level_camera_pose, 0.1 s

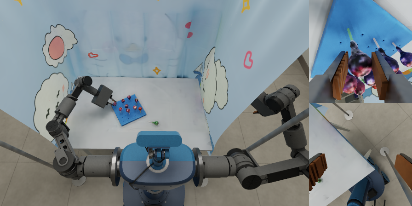R 520 847 475, -1 95 30, 71 22 -67, 68. L -271 1153 670, 58 81 0, 43 -31 85, 22. Camera 1229, 2 86 50, 100 -2 0
R630712369499595530571522433068 L432788417558581500543469585022

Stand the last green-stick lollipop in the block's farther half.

L432789418558582500543469585010
